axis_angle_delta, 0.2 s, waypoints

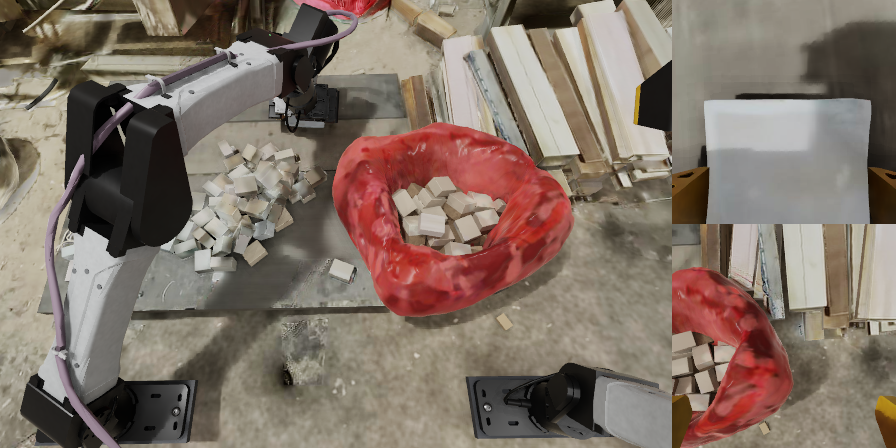R 276 -352 308, 49 1 -87, 1 -100 -1, 94. L 536 50 24, 48 -3 -87, -7 -100 0, 76. Camera 52 0 548, 40 -1 -91, -1 -100 1

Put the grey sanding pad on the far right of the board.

right position: 0.0 0.0 0.0
left position: 0.0 0.5 -1.0; rotation: 0.56 0.60 -0.57 0.9; gripper: 6.6
